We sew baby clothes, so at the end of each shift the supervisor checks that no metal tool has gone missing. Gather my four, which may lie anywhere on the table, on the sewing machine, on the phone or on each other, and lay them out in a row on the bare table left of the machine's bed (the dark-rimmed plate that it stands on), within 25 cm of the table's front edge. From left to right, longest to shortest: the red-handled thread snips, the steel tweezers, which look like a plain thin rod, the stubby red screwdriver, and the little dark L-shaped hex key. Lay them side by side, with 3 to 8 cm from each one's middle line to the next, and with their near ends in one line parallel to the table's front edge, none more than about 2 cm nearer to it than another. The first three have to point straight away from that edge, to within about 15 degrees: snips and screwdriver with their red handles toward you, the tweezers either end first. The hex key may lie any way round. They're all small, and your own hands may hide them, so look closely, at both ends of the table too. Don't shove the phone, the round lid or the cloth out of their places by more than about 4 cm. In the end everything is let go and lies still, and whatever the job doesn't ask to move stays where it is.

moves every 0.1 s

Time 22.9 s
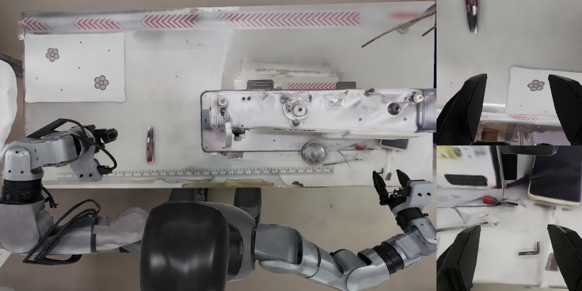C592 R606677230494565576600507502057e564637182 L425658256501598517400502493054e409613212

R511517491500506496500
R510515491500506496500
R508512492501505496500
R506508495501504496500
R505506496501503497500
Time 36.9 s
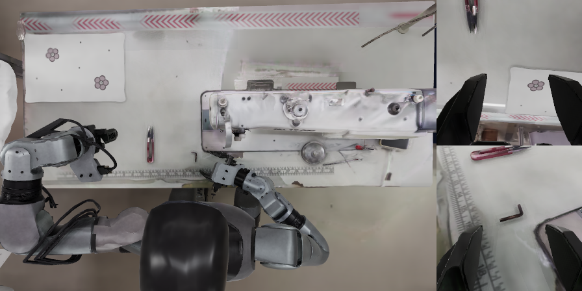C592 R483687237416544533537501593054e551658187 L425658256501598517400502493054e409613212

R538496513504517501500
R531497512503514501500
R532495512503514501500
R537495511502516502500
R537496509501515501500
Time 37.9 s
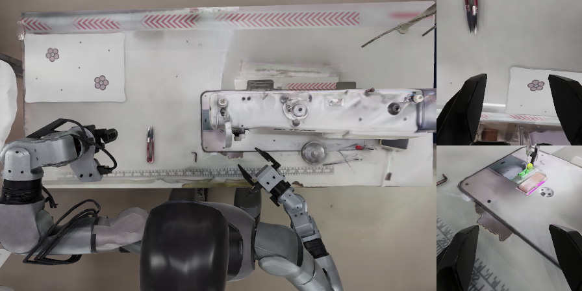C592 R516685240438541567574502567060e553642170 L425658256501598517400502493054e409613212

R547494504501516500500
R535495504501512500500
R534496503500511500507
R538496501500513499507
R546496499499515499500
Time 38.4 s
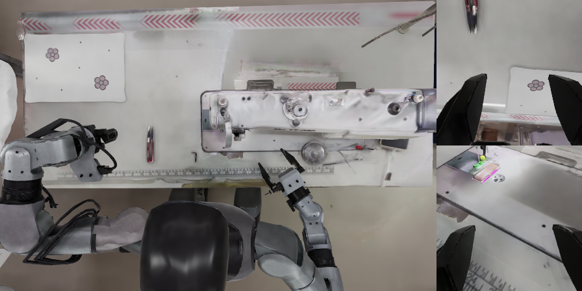C592 R532683241453541578586502551067e552637167 L425658256501598517400502493054e409613212

R536496500500512499500
R537496500500512499500
R540496499500513499500
R547496497500515499500
R537497498500512499500
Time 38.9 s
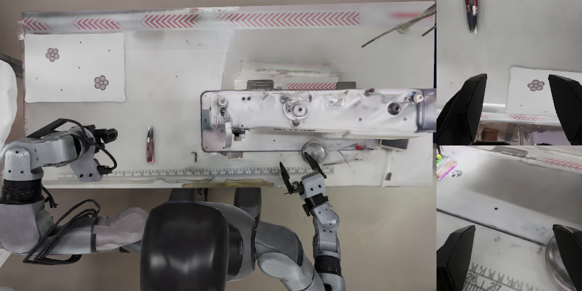C592 R547682240467541585594502535067e551634165 L425658256501598517400502493054e409613212

R539497498500513499507
R542498498499514499507
R549498497499516499500
R538498497499512499500e498502499
R539499498499513499500e499504500
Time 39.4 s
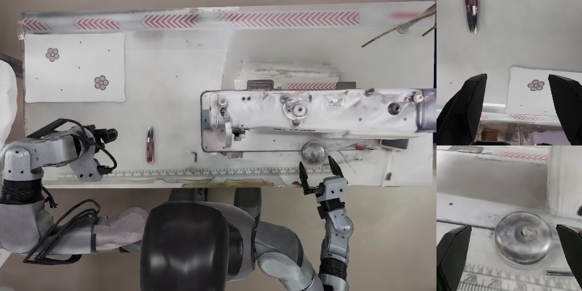C592 R561682238483542589598503517074e551635164 L425658256501598517400502493054e409613212

R543500499498514499500
R549501499497516500500
R538500499498512499500
R538501501498512499500
R542503503497514499500
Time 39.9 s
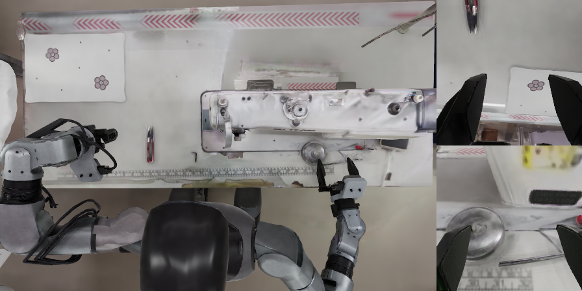C592 R575683239497545589600505501074e552636167 L425658256501598517400502493054e409613212

R548504504496516499500
R540503501497514498500
R537502502497512497500
R534501503497511497500
R533500504496511497500
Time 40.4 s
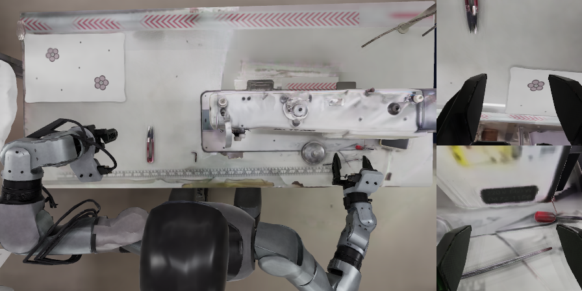C592 R588686241509549587599505487074e556638171 L425658256501598517400502493054e409613212

R529499502497510497500
R525498502498508497500
R523497502498507497500
R521497501498507497500
R520496501499506497500
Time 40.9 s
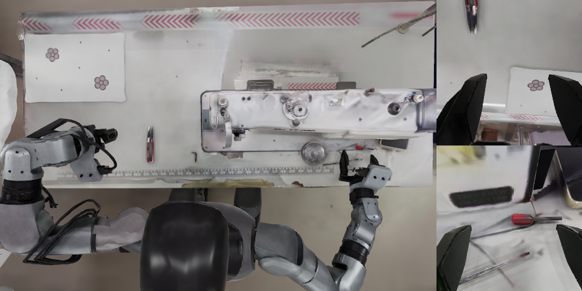C592 R593688242515553584598503480074e558639174 L425658256501598517400502493054e409613212

R519495502499506497500
R519495502499506497500
R517495501499505497500
R515495500500504497500
R512494500501503497500
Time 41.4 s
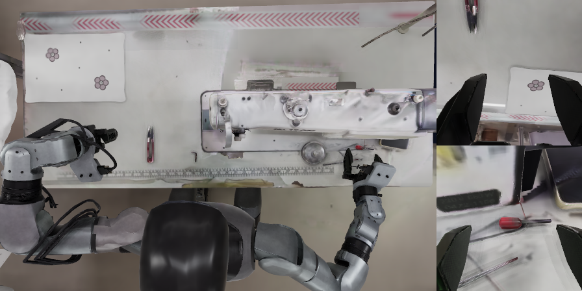C592 R596688243518554582597502477074e559639176 L425658256501598517400502493054e409613212

R511494500501503497500
R510494500501503497500
R510494500501503498500
R508494500501502498500
R505497500
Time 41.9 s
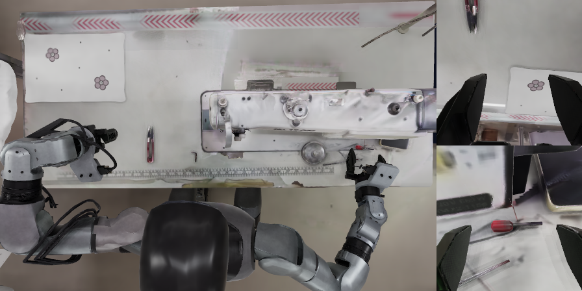C592 R598687243521553582597501475074e559639176 L425658256501598517400502493054e409613212

R503498501
R502499500
hold
hold
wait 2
R500502502
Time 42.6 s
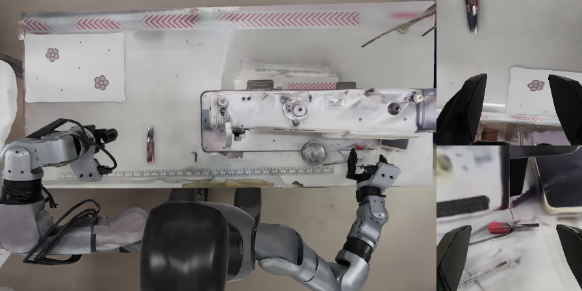C592 R599687243521553582597500475074e560639176 L425658256501598517400502493054e409613212

R500504504500501500500
R501506505
R501508504
R501510503
R500509503498501500500
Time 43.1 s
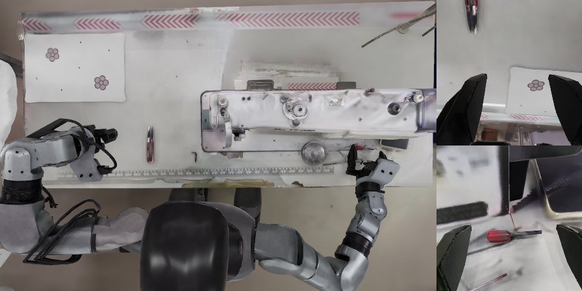C592 R600688245522552582596501473074e560641178 L425658256501598517400502493054e409613212

R500509503
R500509503
R501509503499501500500
R500509501
R499509500
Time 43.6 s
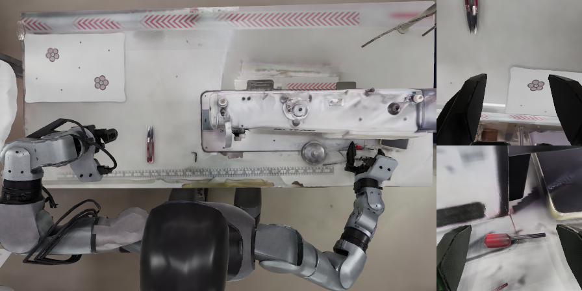C592 R600691247523553582596501472074e560643180 L425658256501598517400502493054e409613212

R499509499
R499509499
R498509499
R497509500
R500500500500500500500
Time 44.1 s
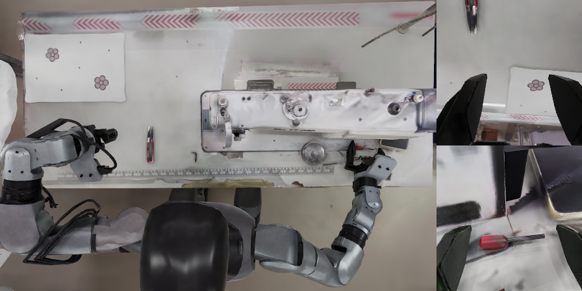C592 R601692248525551582596500471074e560645181 L425658256501598517400502493054e409613212

R500500500
hold
R498501501
R498501501
R498501501499498501460
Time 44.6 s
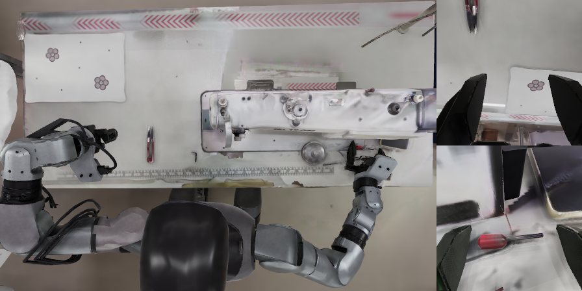C592 R601692247525551582596500470066e560644181 L425658256501598517400502493054e409613212

R498501501498498501460
R498496501498498501460
R497491501499498501460
R495485491500499501460
R493481482501500501460
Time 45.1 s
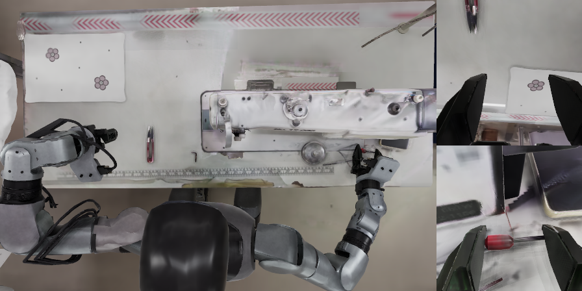C592 R600689244524554581596500472048e560641179 L425658256501598517400502493054e409613212

R494485487
R497491499
R500496503
hold
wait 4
R490498501500496500490
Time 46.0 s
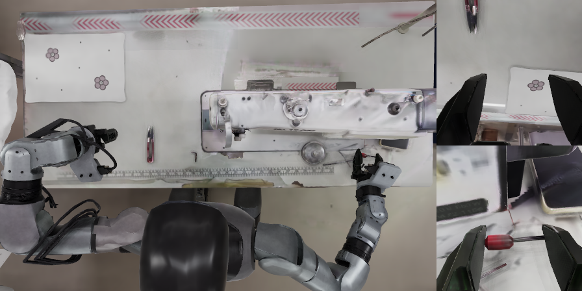C592 R599686243523553582596501473048e559639175 L425658256501598517400502493054e409613212

R479496503501492500490
R467494505502487500490
R460494506502484501490
R461495505502484501490
R458497504501484502490
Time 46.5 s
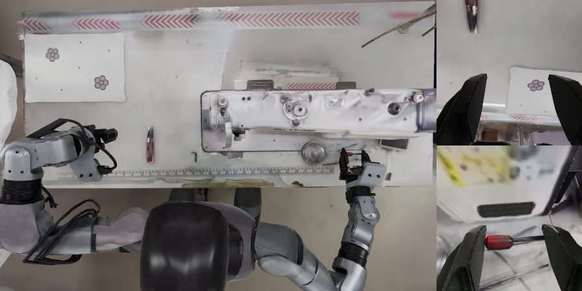C592 R588684245511551585599502487048e558637173 L425658256501598517400502493054e409613212

R456497503501484502490
R453498503501483502490
R452499501501483502490
R452500500500483503490
R451501499500483503490
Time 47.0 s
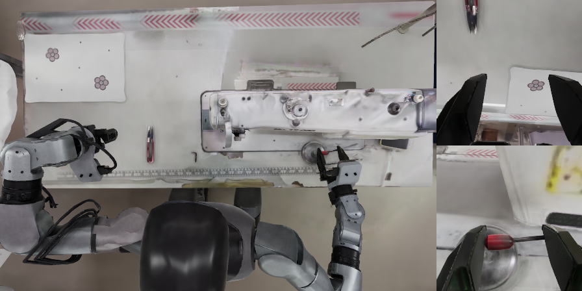C592 R568682246489549586599504510048e557635170 L425658256501598517400502493054e409613212

R465501499500487502490e496503497
R465501497500488502490
R461503496499487503490
R453502496499484503490
R465503496499488503490
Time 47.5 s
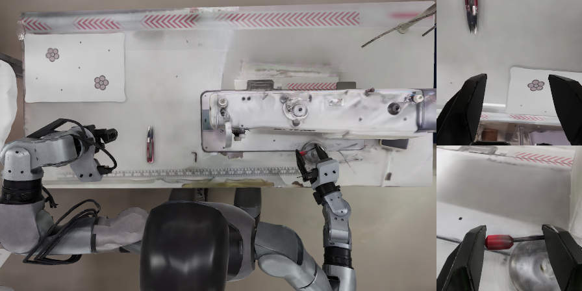C592 R555682247474548584596507526048e556635169 L425658256501598517400502493054e409613212

R464503495499488503490
R460504494499487503490
R452503494500484504490
R465502495500488503490
R464502494500488503490
